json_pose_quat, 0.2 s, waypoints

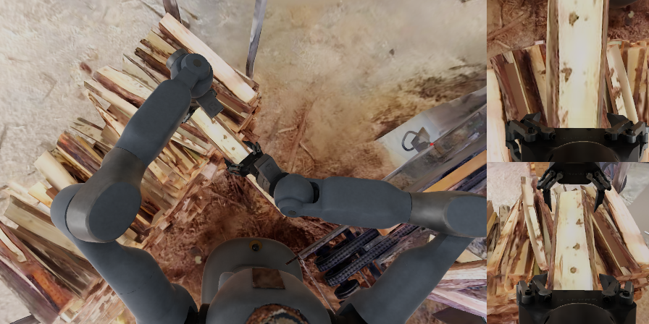R 465 99 1047, 54 54 -65, 71 -70 0, 78. L 592 224 1045, 12 12 -99, -71 71 0, 99. Camera 220 59 1937, 23 1 -97, 4 -100 0
{"right": {"position": [0.465, 0.099, 1.047], "rotation": [0.159, -0.837, -0.350, -0.389], "gripper": 0.078}, "left": {"position": [0.592, 0.224, 1.045], "rotation": [0.080, -0.381, 0.921, 0.032], "gripper": 0.099}}

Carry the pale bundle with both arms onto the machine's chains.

{"right": {"position": [0.465, 0.100, 1.050], "rotation": [0.161, -0.835, -0.349, -0.392], "gripper": 0.037}, "left": {"position": [0.593, 0.226, 1.057], "rotation": [0.079, -0.380, 0.921, 0.033], "gripper": 0.100}}
